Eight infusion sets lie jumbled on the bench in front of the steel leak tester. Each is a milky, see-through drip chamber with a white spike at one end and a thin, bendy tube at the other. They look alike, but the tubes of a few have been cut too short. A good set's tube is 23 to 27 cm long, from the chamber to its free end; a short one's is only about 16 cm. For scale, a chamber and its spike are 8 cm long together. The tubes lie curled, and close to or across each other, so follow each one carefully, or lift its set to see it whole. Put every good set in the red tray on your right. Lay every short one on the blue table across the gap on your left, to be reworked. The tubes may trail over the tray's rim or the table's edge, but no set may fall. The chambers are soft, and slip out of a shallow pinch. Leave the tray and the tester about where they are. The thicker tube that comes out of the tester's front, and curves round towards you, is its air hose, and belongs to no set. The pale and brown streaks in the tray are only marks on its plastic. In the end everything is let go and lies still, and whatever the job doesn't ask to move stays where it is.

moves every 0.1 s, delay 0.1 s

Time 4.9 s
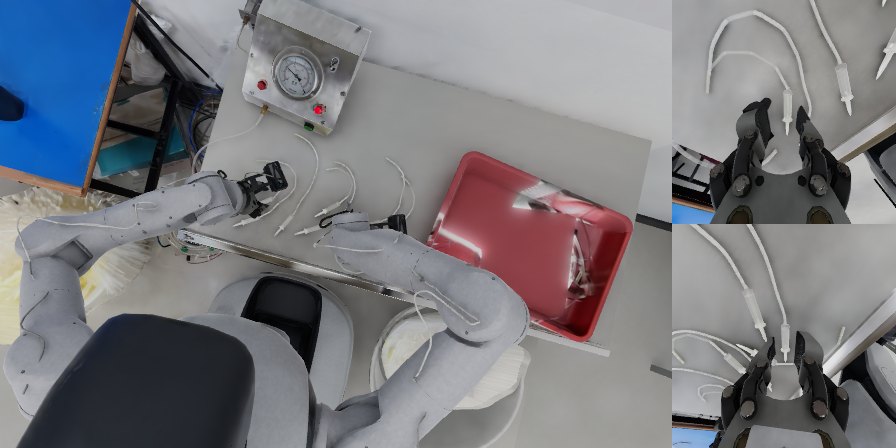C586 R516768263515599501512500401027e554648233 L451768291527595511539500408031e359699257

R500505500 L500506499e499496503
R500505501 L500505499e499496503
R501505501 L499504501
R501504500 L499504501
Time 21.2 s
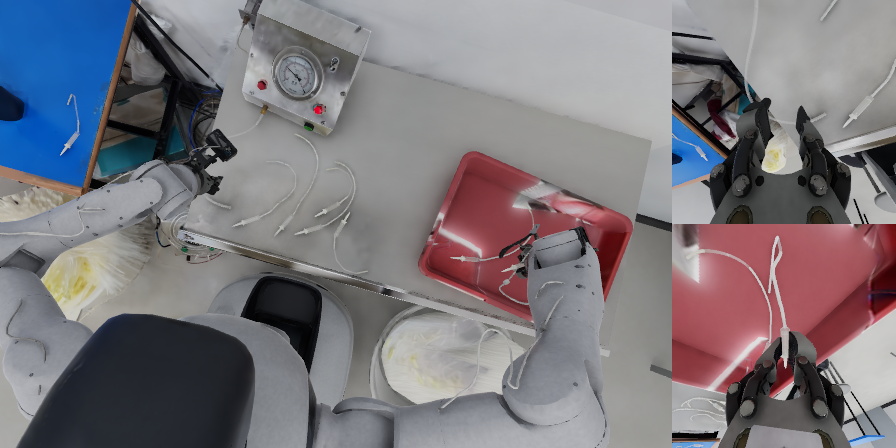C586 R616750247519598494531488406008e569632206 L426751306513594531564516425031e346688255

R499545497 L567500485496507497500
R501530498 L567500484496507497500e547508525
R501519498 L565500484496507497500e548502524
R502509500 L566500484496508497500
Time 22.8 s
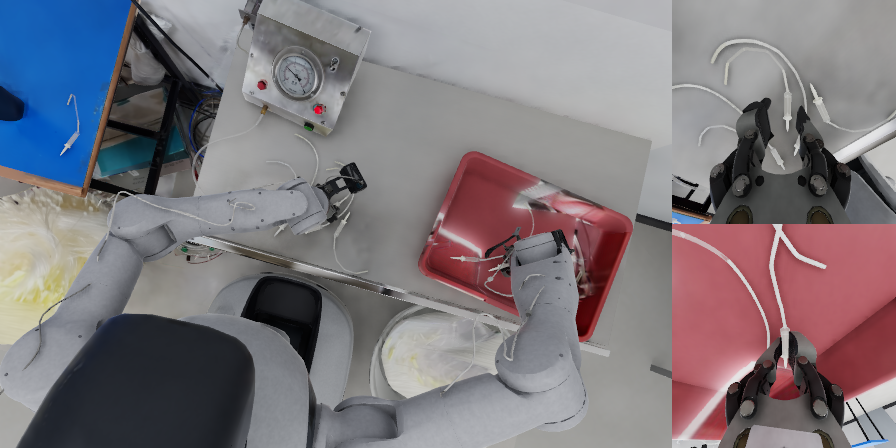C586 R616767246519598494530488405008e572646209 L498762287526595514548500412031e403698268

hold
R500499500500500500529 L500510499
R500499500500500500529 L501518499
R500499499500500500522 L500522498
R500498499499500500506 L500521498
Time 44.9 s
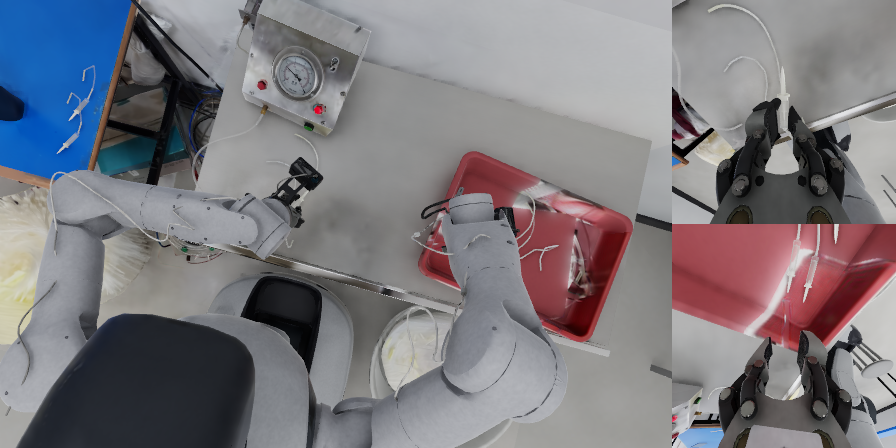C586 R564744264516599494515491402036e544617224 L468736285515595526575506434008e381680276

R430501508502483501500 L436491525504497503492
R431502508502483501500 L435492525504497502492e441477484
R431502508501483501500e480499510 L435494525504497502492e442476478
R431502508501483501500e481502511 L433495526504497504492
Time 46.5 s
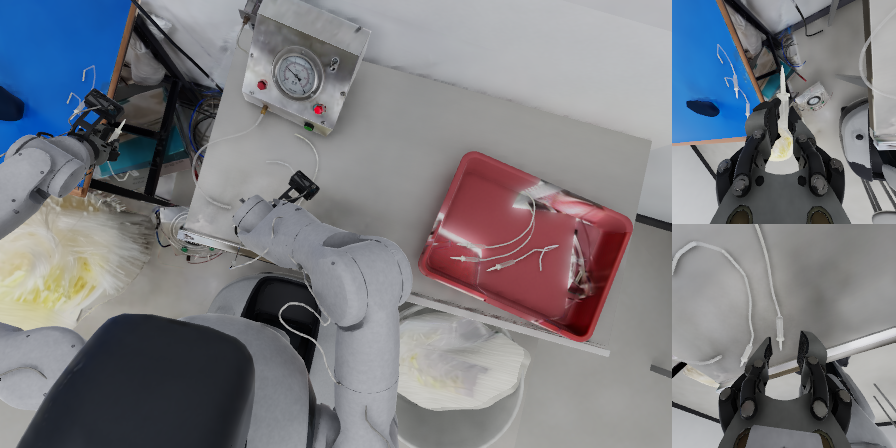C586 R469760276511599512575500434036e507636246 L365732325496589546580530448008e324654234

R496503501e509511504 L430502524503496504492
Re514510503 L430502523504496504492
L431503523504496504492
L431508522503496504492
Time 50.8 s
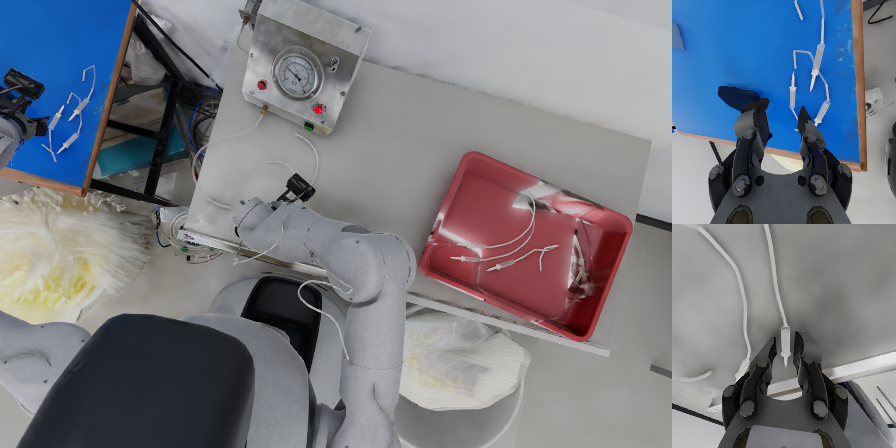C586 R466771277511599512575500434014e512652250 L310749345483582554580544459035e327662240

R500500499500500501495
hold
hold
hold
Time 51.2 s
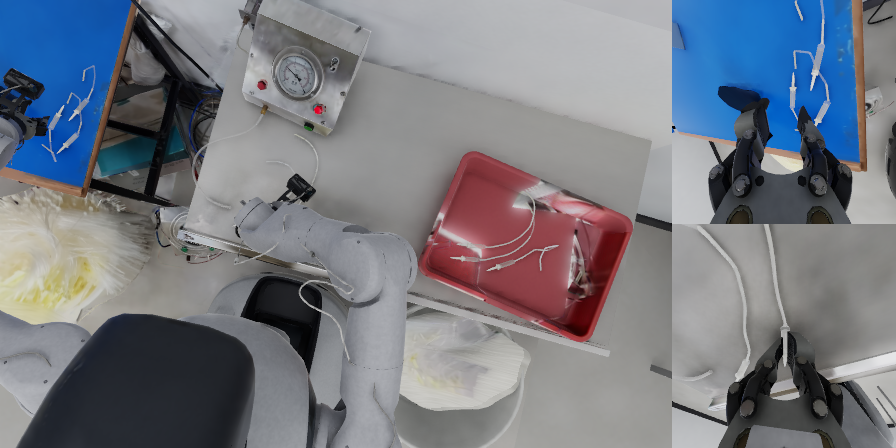C586 R466771277510599512575500434005e513652250 L310749345483582554580544459035e327662240

R500490500
R501480500
R506456502
R512438502
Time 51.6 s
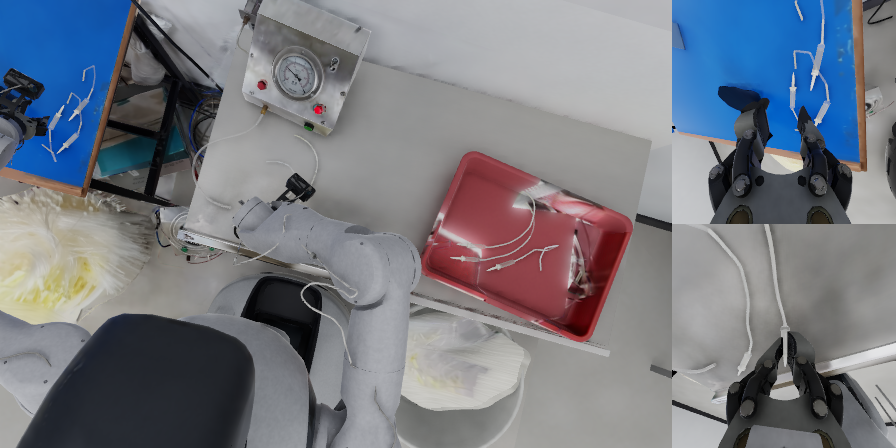C586 R467763275510599511576500435005e516645248 L310749345483582554580544459035e327662240

R518430505
R522431505
R517449504
R511466504
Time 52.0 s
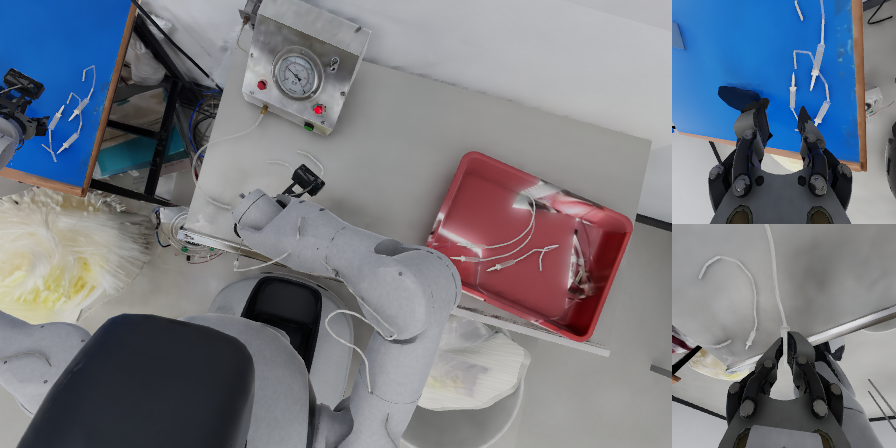C586 R474738277510599512576500435005e523629242 L310749345483582554580544459035e327662240

R505485500e497482491
R502495501e493489495
R502500500
hold
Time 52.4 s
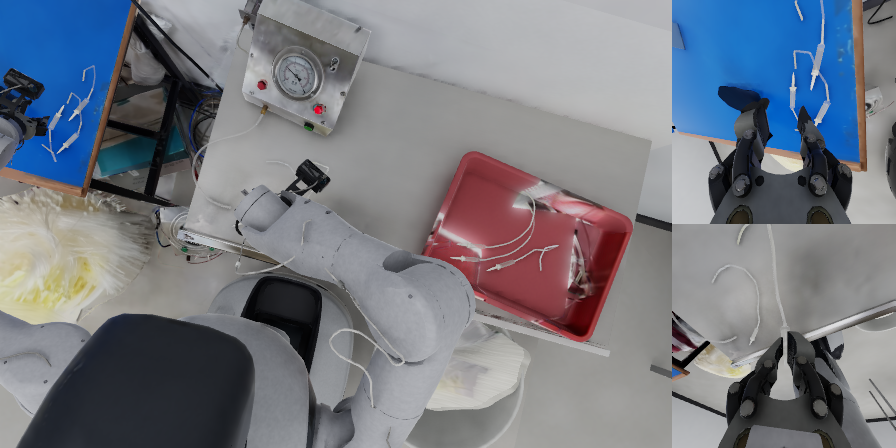C586 R476734277509599512575501434005e525623238 L310749345483582554580544459035e327662240

hold
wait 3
R509497498499502499497
R517493496499503499497
R535485492500506500497
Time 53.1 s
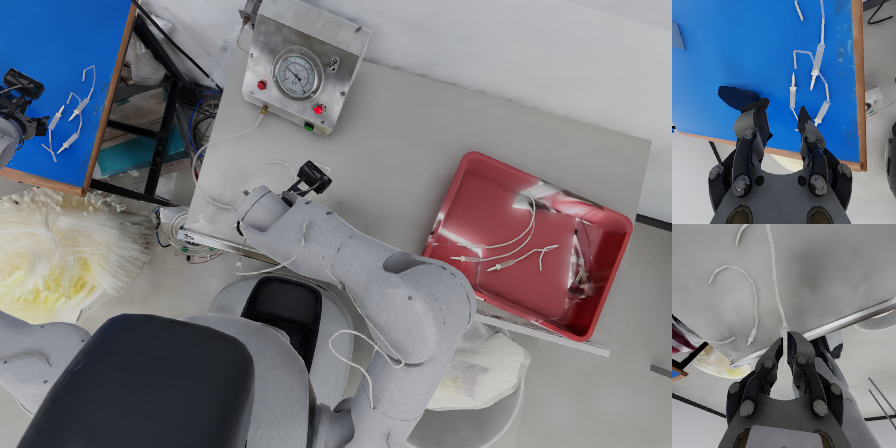C586 R478733276511599511574499433005e527620235 L310749345483582554580544459035e327662240

R549479488499509500497e526472469
R560475486499512500497e529469461
R565473487500512499497
R566476485500512499497
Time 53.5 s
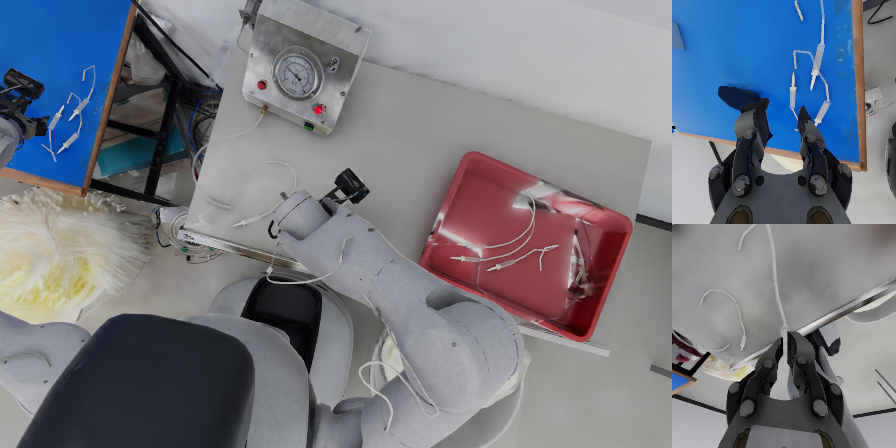C586 R501724269513599507564497423005e537612223 L310749345483582554580544459035e327662240

R565479484499512500497e532486454
R565484483499512500497e527488455
R568486484500513499497
R567491482499513500497
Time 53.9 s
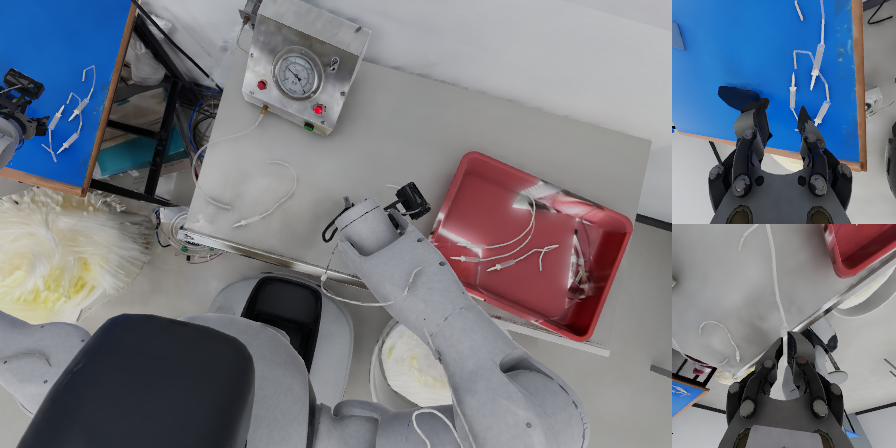C586 R524718263515599504552495415005e549608208 L310749345483582554580544459035e327662240

R566495482499514501497e520501462
R566499482499514501497e509497469
R570499484499513499497
R569500483499513499497
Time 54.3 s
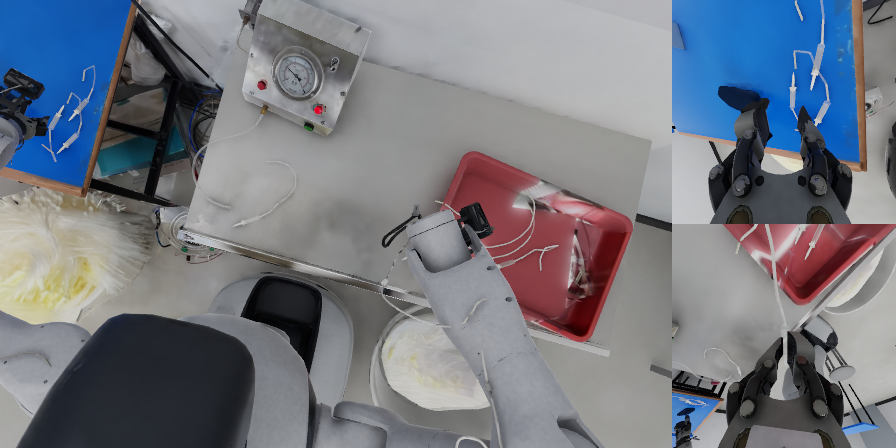C586 R555717254516599498535493407005e557609193 L310749345483582554580544459035e327662240

R568501483499514500497e507503483
R568501482499514499497e504502489
R570500482499514498497
R568501482499513499497
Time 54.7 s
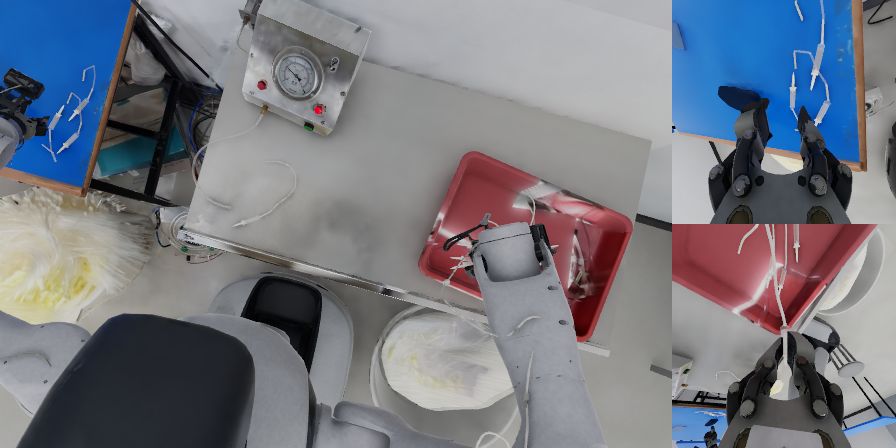C586 R582717247516599493517490402005e560611188 L310749345483582554580544459035e327662240

R569502482499513500497e503505509
R568510482499514500497e503508520
R570515479497515497497
R558534482497512498497
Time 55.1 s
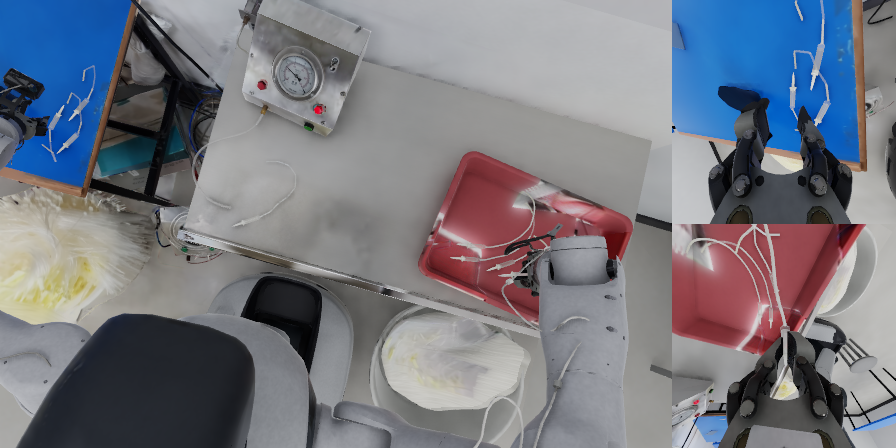C586 R606719241514598490501490401005e563615191 L310749345483582554580544459035e327662240

R548549485498508499497
R529563488499504500497e517541525
R516569491e514542525
R505567492
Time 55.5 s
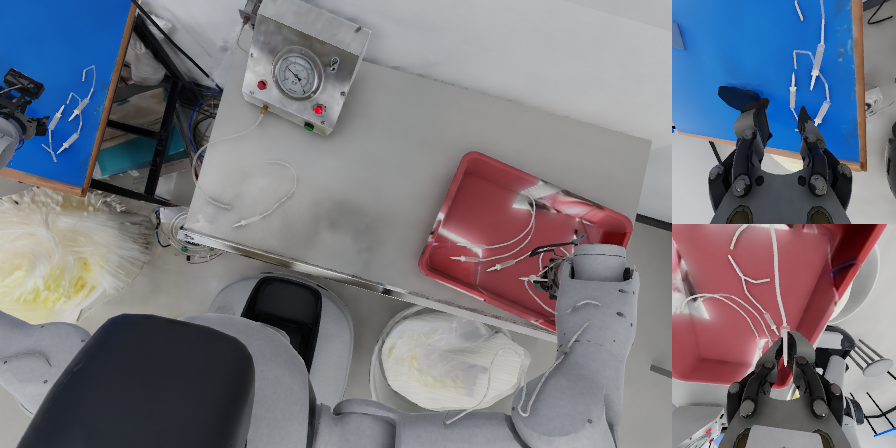C586 R623742237515598488492489401005e570630200 L310749345483582554580544459035e327662240

R501562495
R499551497
R500542496
R501528497
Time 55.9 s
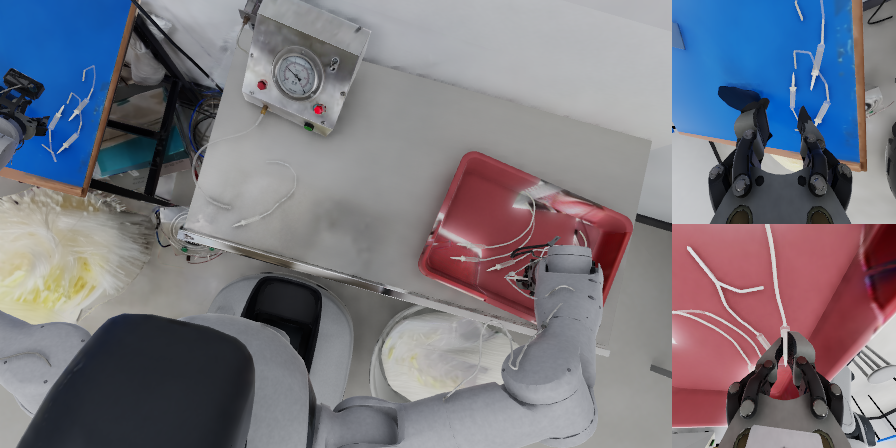C586 R623761236515598488491489401005e573643206 L310749345483582554580544459035e327662240

R501518497
R502508499
R501503499
hold
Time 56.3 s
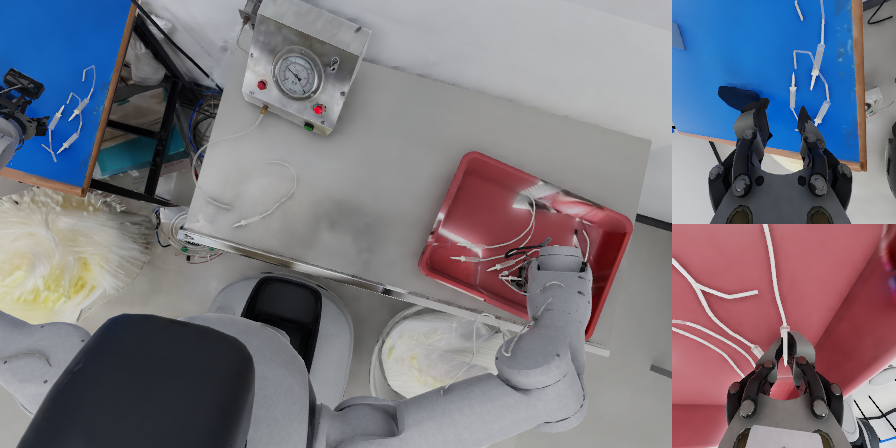C586 R623768235515598487491488401005e574648208 L310749345483582554580544459035e327662240

hold
hold
R501500500500501500533
R501499500500501500533
R501498499500500500524
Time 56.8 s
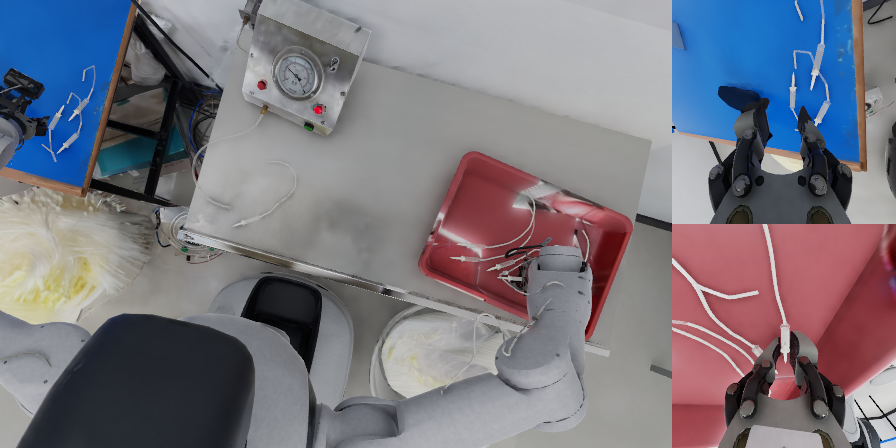C586 R623768236515598487491488401030e574648208 L310749345483582554580544459035e327662240

R500497500500500500506
R498489500
R496481500
R491463503
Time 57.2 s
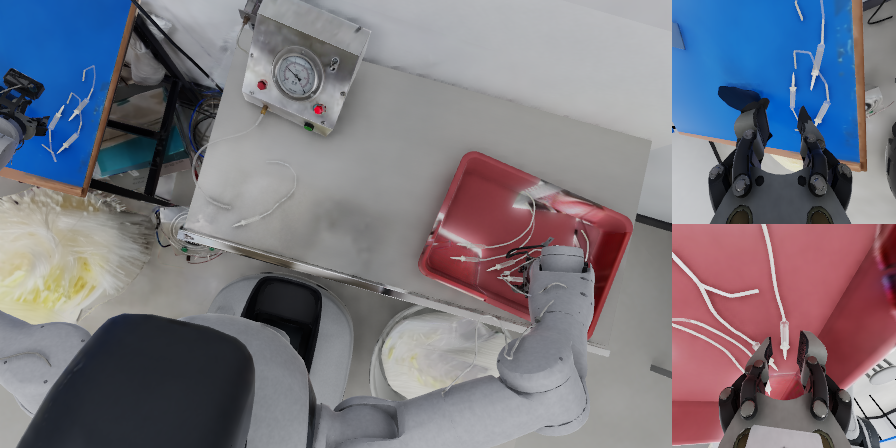C586 R623765236514598487491488401036e573645206 L310749345483582554580544459035e327662240

R485449504
R471447511501498500500
R458453514501497500500
R444471516502496501500
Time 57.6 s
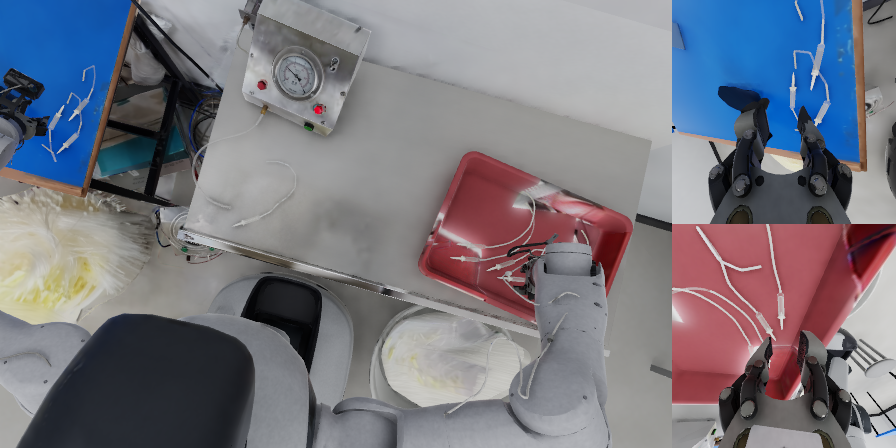C586 R611745238514598486492488401036e570629201 L310749345483582554580544459035e327662240

R439485516502494500500e479468505
R433496514501494501500e477473515
R436498512500494500500
R435501513501494500500
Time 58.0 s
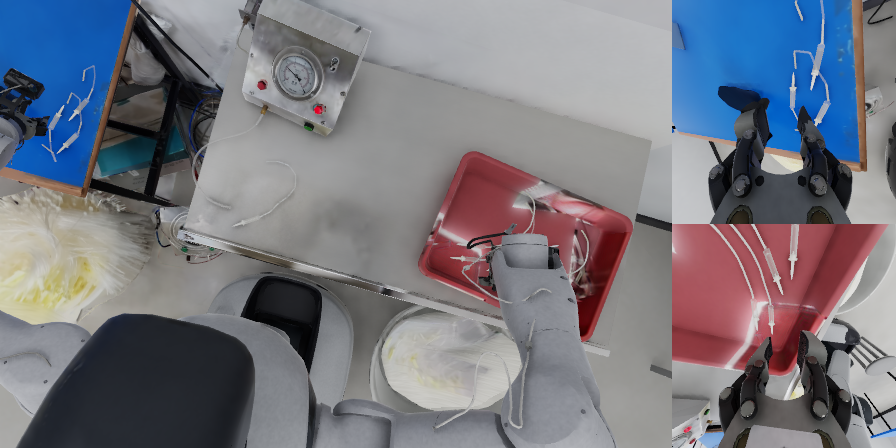C586 R589742244515598490497491400036e563619203 L310749345483582554580544459035e327662240

R435501514501494500500
R434502513500493500500e476489524
R435502513500493500500e474491527
R435502512500494500500
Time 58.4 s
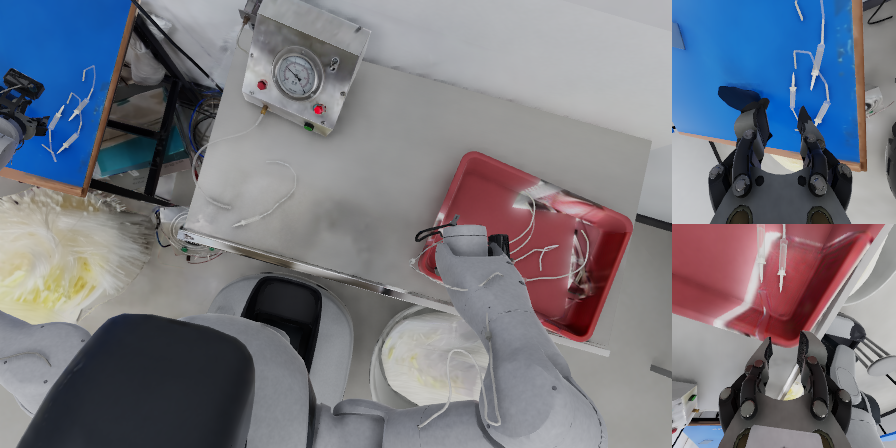C586 R560743251515599494505493400036e554615211 L310749345483582554580544459035e327662240

R435503513500494500500
R435503512500493500500
R435503512501493500500
R435503512501493500500
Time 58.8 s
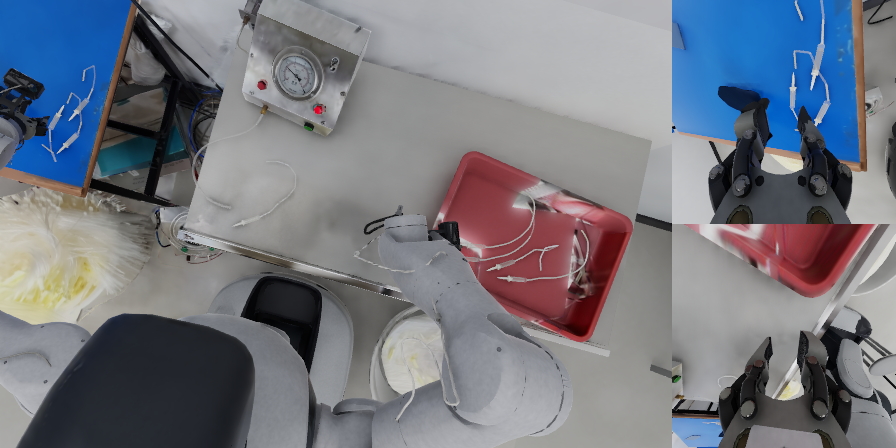C586 R537743256515599496510495401036e544614221 L310749345483582554580544459035e327662240

R435504512500493500500
R435504513500493500500e473512525
R435503515501494500500e476515524
R433504514501495501500
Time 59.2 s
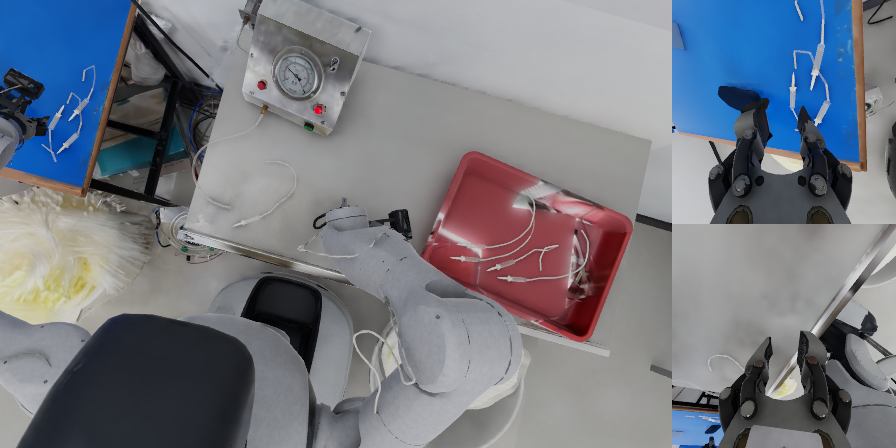C586 R508744263515599499518496402036e533619232 L310749345483582554580544459035e327662240

R433504514501494500500
R434504514501493500500e515559529
R428505511500496504500
R430507511500496504500
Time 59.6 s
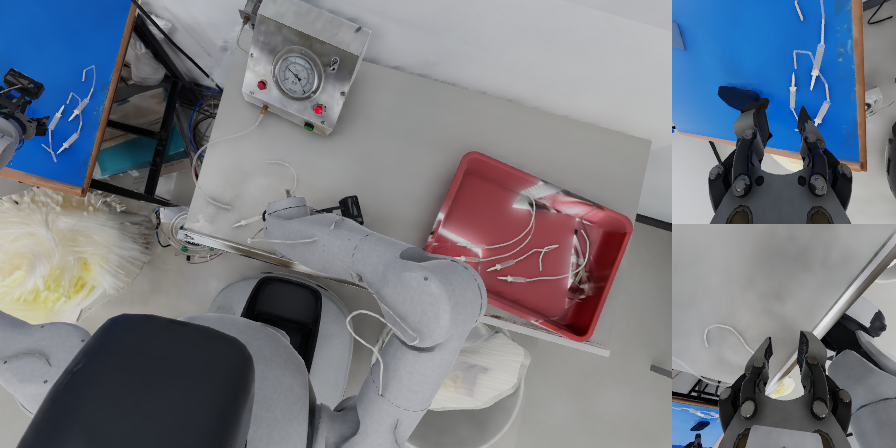C586 R486745269518598503525498403036e529631241 L310749345483582554580544459035e327662240

R430510511500495503500
R433517511500495501500
R435524510500496501500e453551513
R446529507e461555507
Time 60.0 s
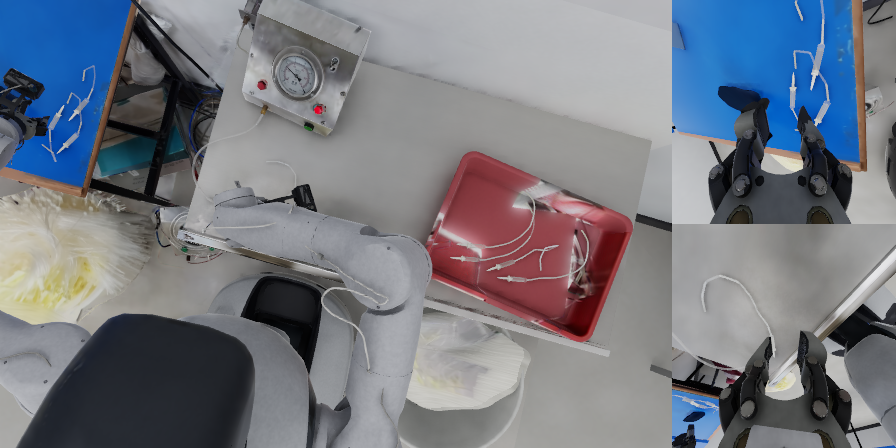C586 R457751276516599506531501405036e515651249 L310749345483582554580544459035e327662240

R453533503
R468526501
R479518501e484532496
R491509501e496523497
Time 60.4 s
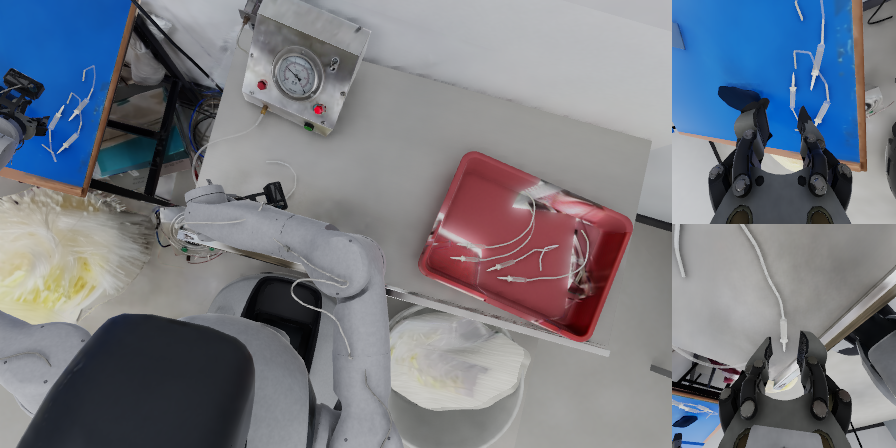C586 R445760278515599506532501405036e504665250 L310749345483582554580544459035e327662240

R494504496
hold
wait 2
R500509500
R500518500
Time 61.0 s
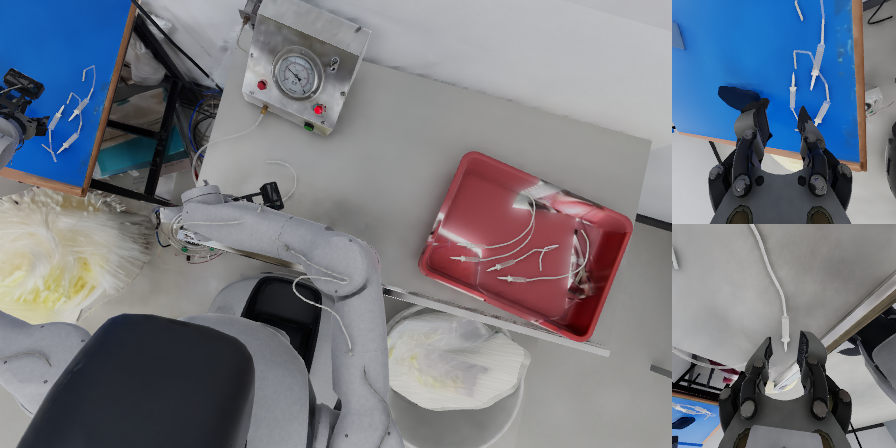C586 R443762278514599505532500405036e503671249 L310749345483582554580544459035e327662240

R500522499
R498522498e497525494
R498516499e499523495
R498512496
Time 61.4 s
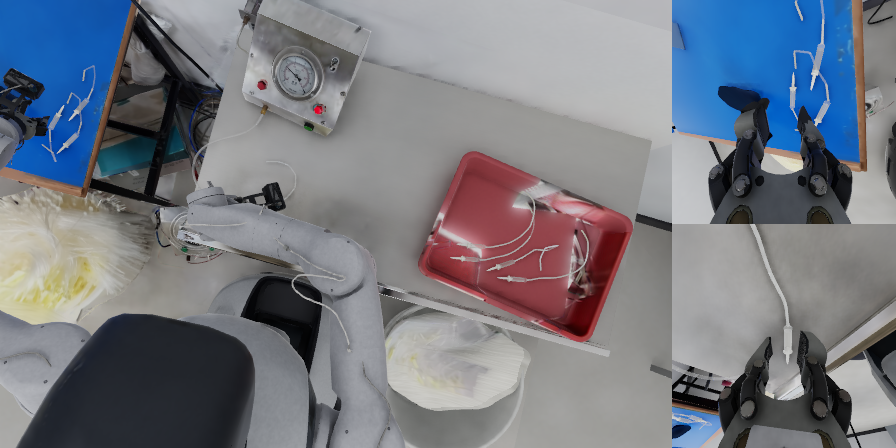C586 R443770278515599506532501405036e502676248 L310749345483582554580544459035e327662240

R500505499
hold
hold
hold
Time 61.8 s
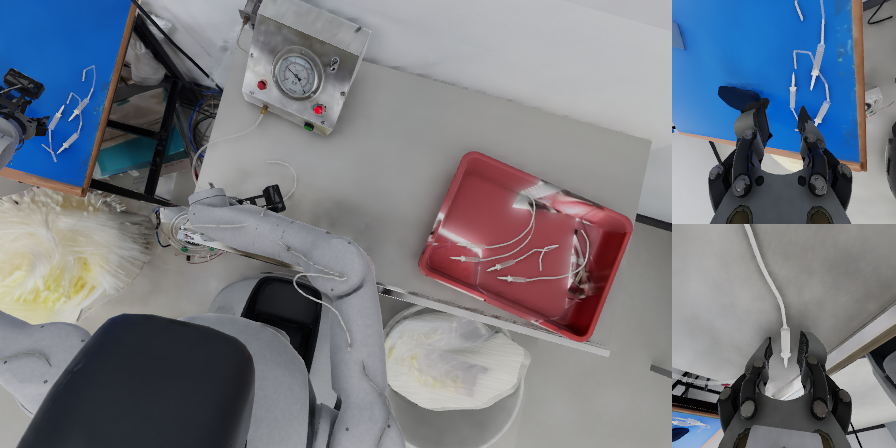C586 R442771278514599505532500405036e502679248 L310749345483582554580544459035e327662240

R500501500500500500465
R500501500500500500465
R500500501500500500478
R500500501500500500493
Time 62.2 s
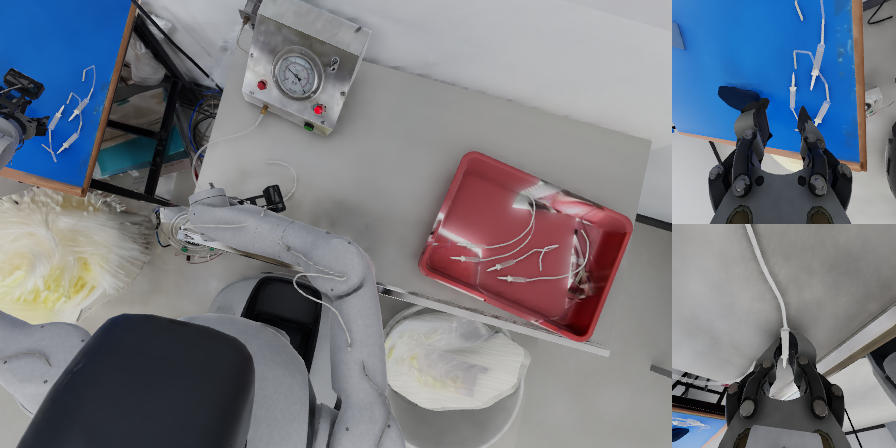C586 R443772278514599505532500405008e502679248 L310749345483582554580544459035e327662240

R500500500500500500493
R499500500500500500493
R500489500
R500479500
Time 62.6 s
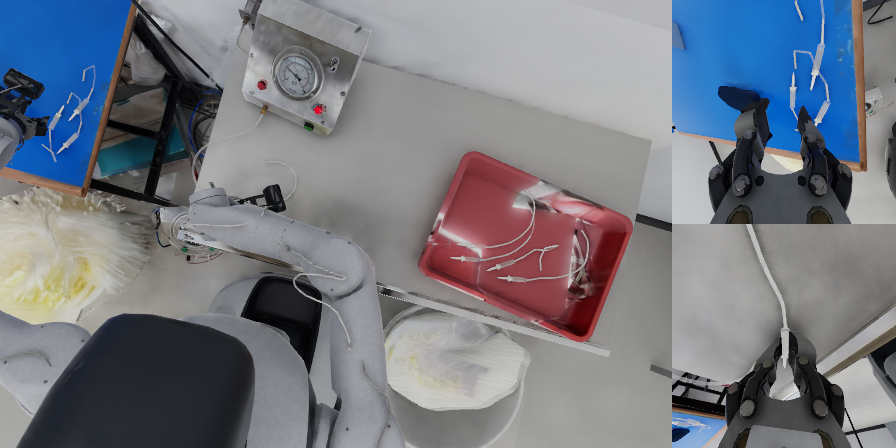C586 R443771278515599504532500405008e502678248 L310749345483582554580544459035e327662240

R505456501500499500493
R511438501501497500493
R517430504502495500493
R521431504501495500493
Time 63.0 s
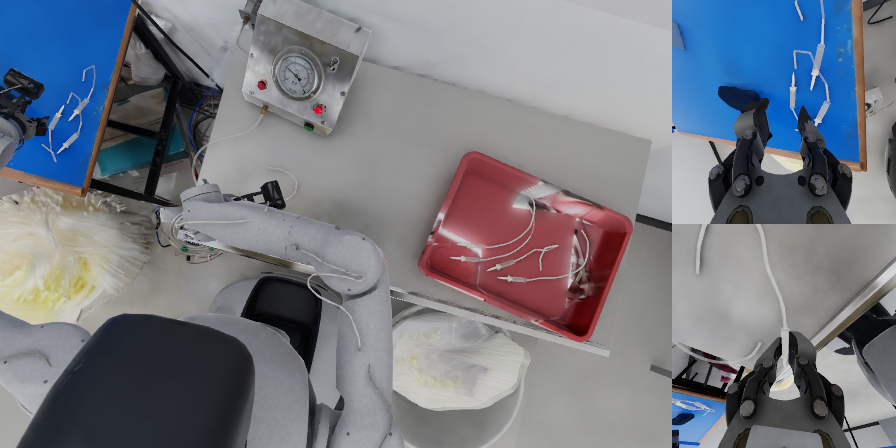C586 R446749277515599505536499407008e509667250 L310749345483582554580544459035e327662240

R517449505501496501493
R512466504
R506485500e508495499
R501494500
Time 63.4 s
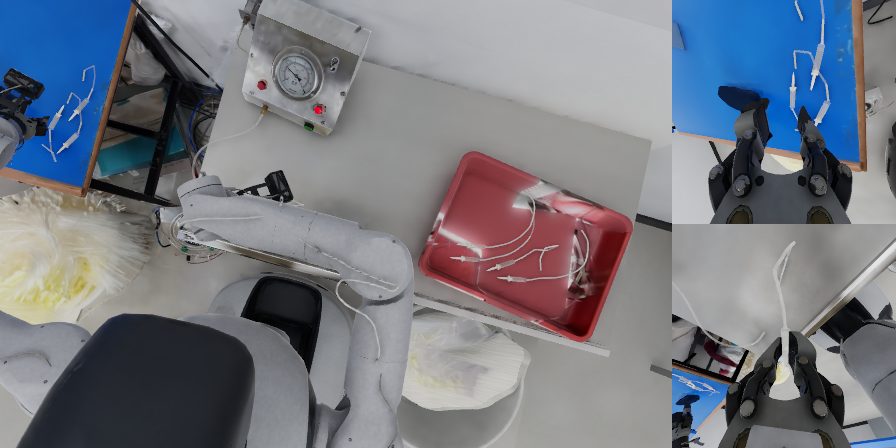C586 R451734278514599506539500408008e517658250 L310749345483582554580544459035e327662240

hold
hold
hold
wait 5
R510497500500497499493
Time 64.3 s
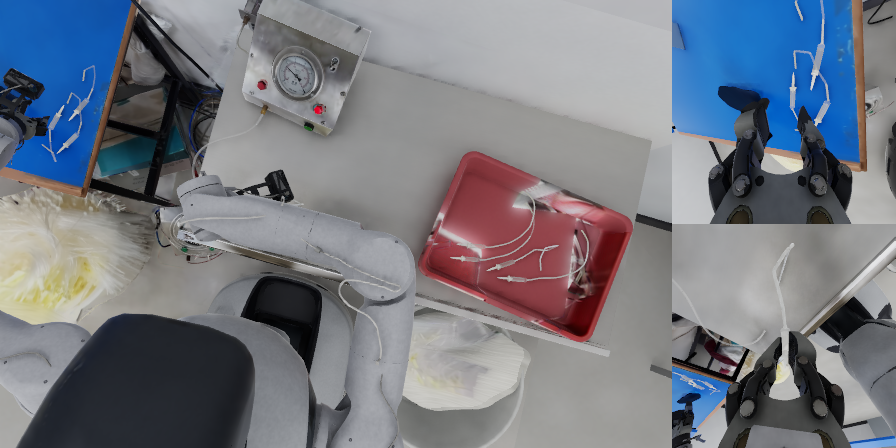C586 R451734278514599506539500408008e518658250 L310749345483582554580544459035e327662240

R520494500500494499493
R540488500499490500493
R556483499499486500493
R568479500499484499493e559470477
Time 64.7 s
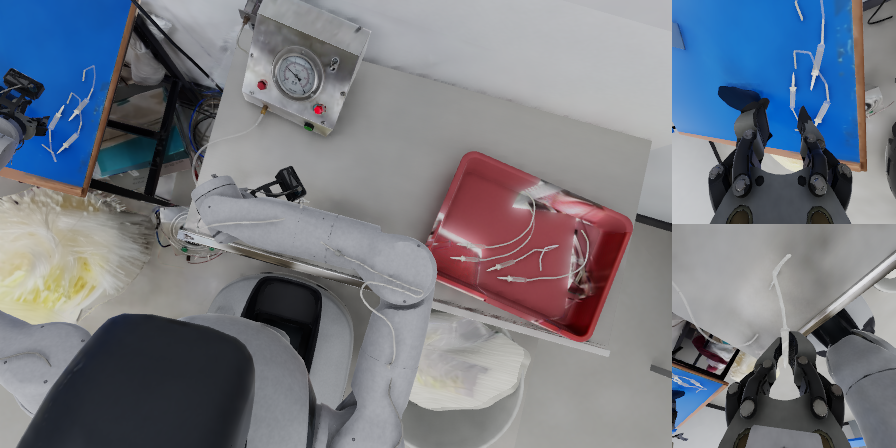C586 R466730277514599507554498416008e528652246 L310749345483582554580544459035e327662240

R571477499499483499493e537409462
R576477501501484498493
R589473499500480496493e499380435
R608471497498477495493e509401427
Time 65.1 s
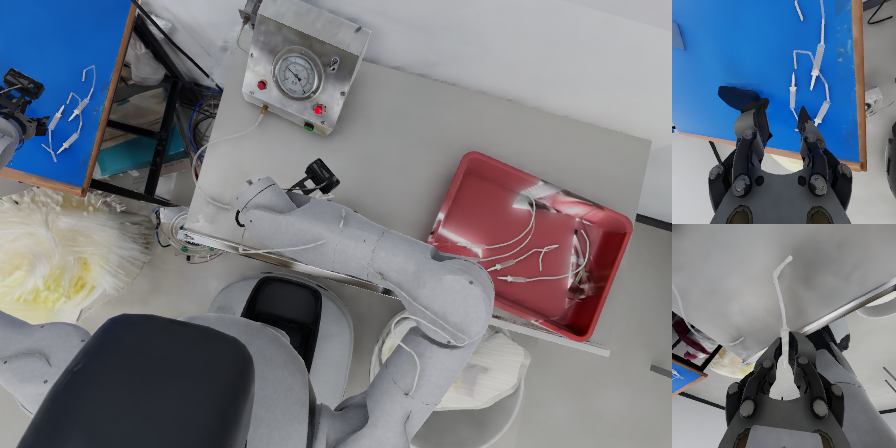C586 R480726277510599509567500426008e540634238 L310749345483582554580544459035e327662240

R624469491496475494493e529428423
R637471485494489494493e537448424
R643474479492504494493e538463428
R639481479492517495493e535478439
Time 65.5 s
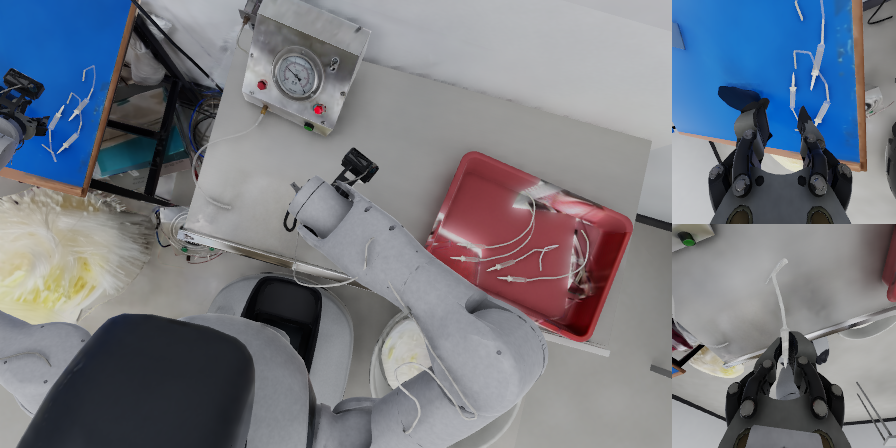C586 R513719277512599510578497437008e546616221 L310749345483582554580544459035e327662240

R617489485496524497493e528492457
R588496494499523499493
R575500497499521500493
R576501498499521499493
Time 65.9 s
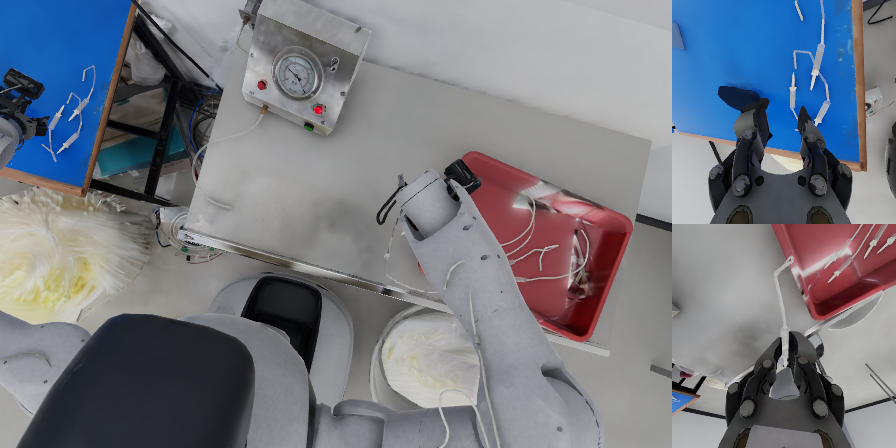C586 R550716273516599501557492419008e555613207 L310749345483582554580544459035e327662240

R576502497499521498493e504505501
R575507497499522498493e502508509
R576510497499523498493
R567527496498520498493
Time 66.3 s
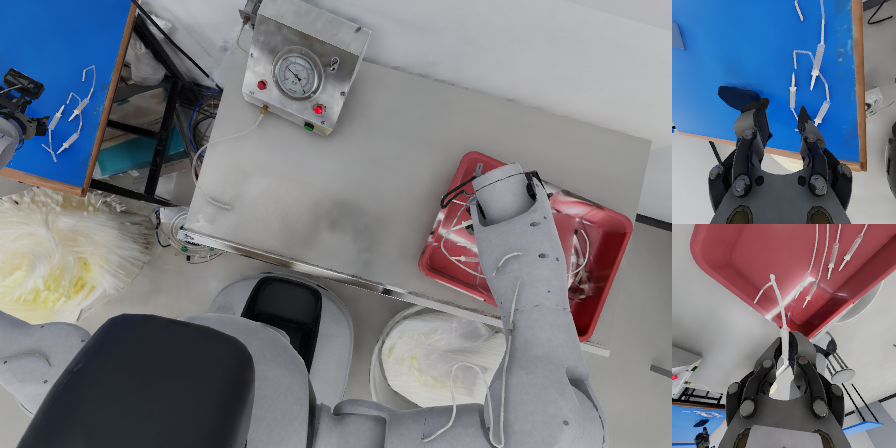C586 R584719272517598494526490404008e559619209 L310749345483582554580544459035e327662240

R560543495498518499493
R540560495499510500493
R526570496499503499493e505543527
R509571496e500542527
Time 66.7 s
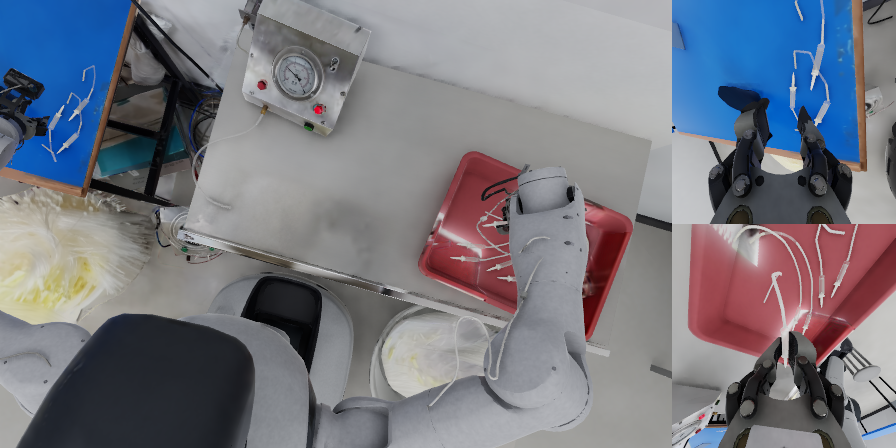C586 R601740271516598492511490401008e563633217 L310749345483582554580544459035e327662240

R505567496
R500555498
R499545498
R500530500
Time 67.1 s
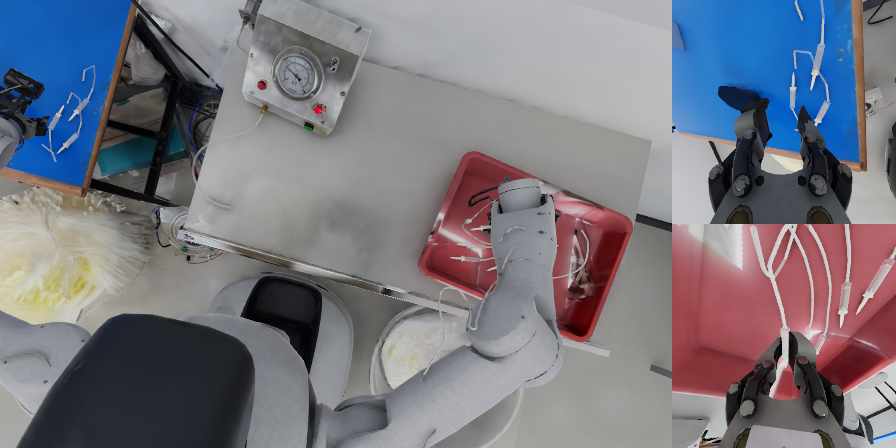C586 R602762270517598490511488401008e563647224 L310749345483582554580544459035e327662240

R500520500
R501509501
R501502501
R501499502
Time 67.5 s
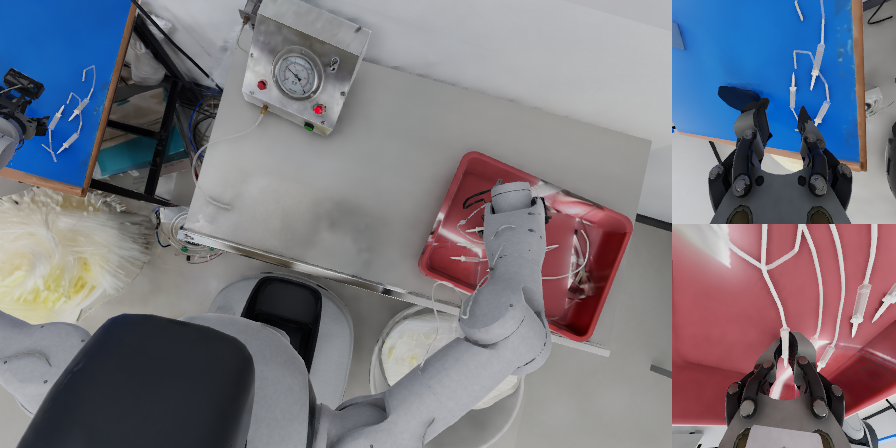C586 R602768270517598489511487401008e563653226 L310749345483582554580544459035e327662240

R501499502
R501499502
R501499502
hold
hold
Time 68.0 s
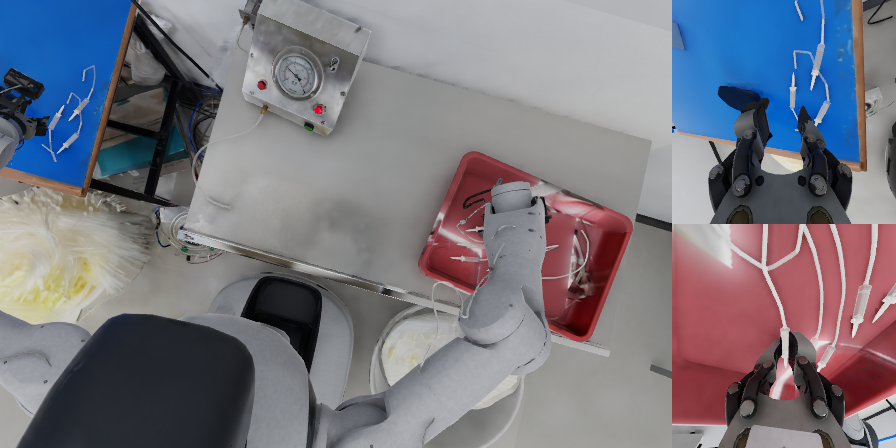C586 R602767270517598490511488401008e563653226 L310749345483582554580544459035e327662240

hold
hold
R500500500500500500529
R500500500500500500529
R500498500500500500522
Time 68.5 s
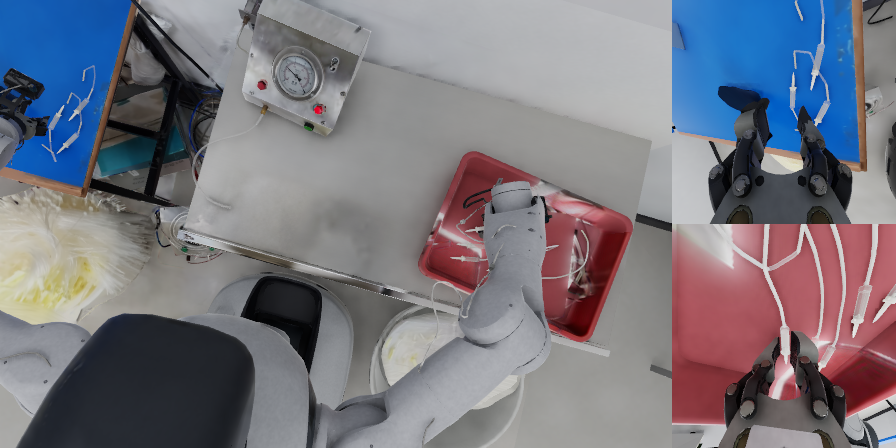C586 R602767270517598490511488401022e563652226 L310749345483582554580544459035e327662240

R500497500500500500506
R498488500
R495479499e496479500
R491458501e495463495
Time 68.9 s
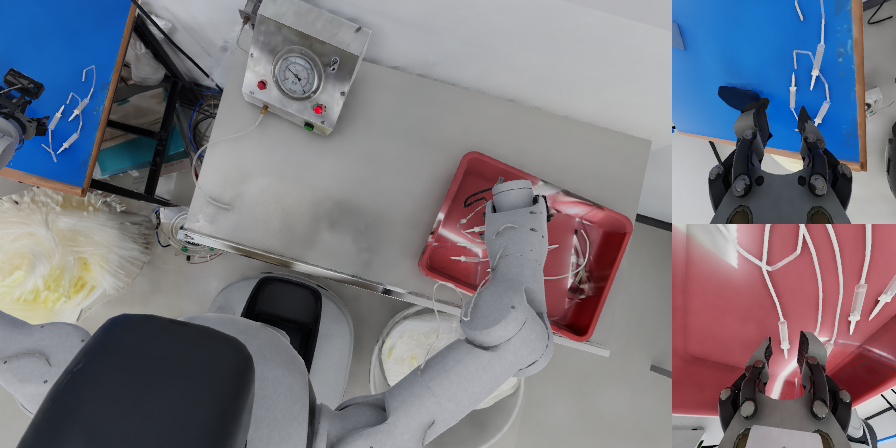C586 R602764271517598490511488401036e562649225 L310749345483582554580544459035e327662240

R488442502
R489450505
R493465504
R495485499
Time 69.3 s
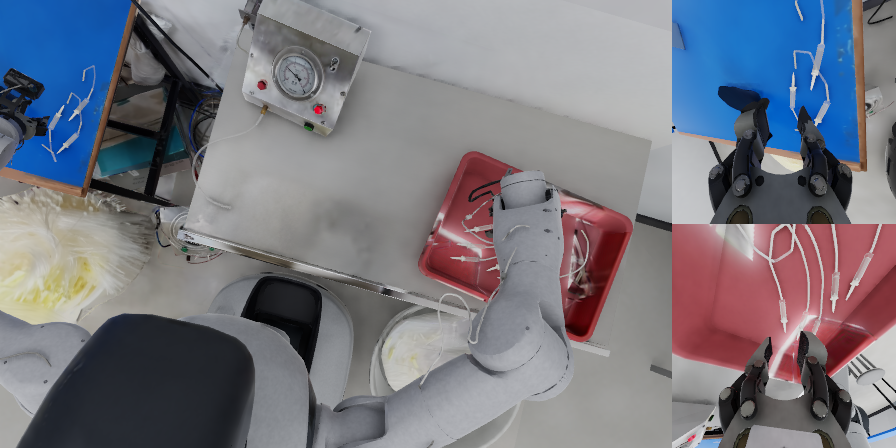C586 R598744272517598490511488401036e560635222 L310749345483582554580544459035e327662240

R498495500e494494503
R499501498e495498505
hold
hold
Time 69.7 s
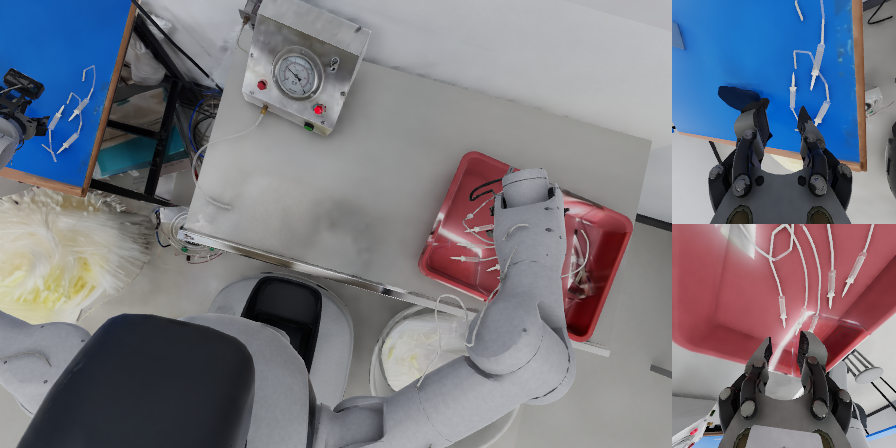C586 R598743272518598490511488401036e559633222 L310749345483582554580544459035e327662240

hold
hold
hold
hold
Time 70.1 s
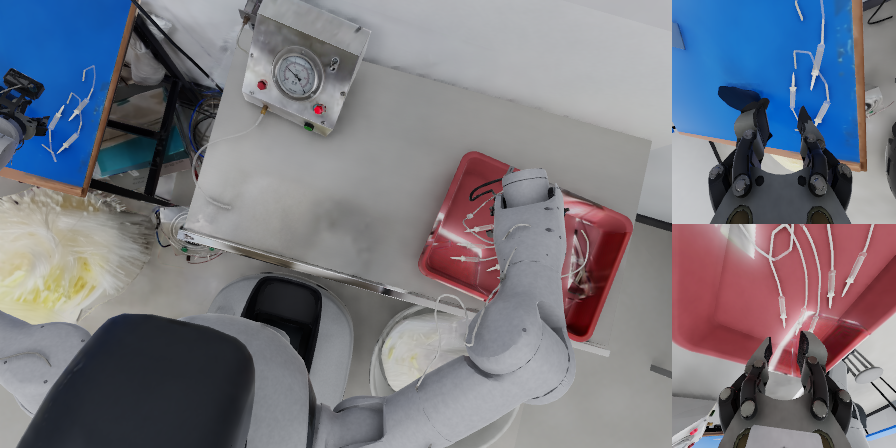C586 R598743272517598490511488401036e559632223 L310749345483582554580544459035e327662240

hold
hold
hold
hold
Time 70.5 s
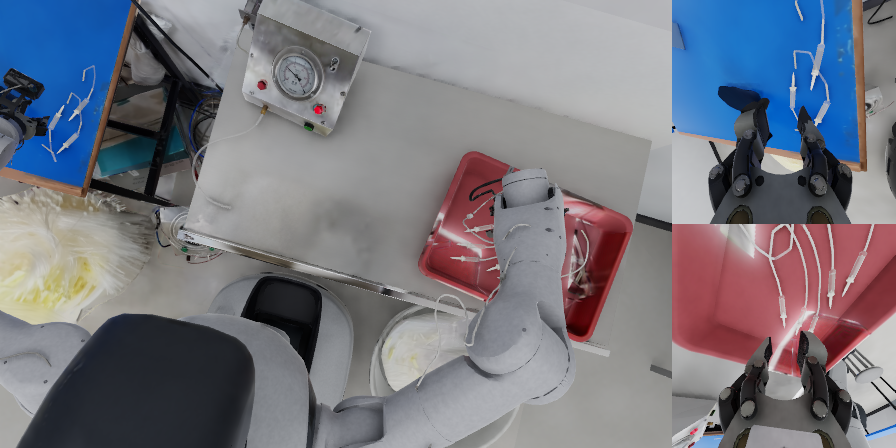C586 R597743272517598490511488401036e559633223 L310749345483582554580544459035e327662240

hold
hold
hold
hold
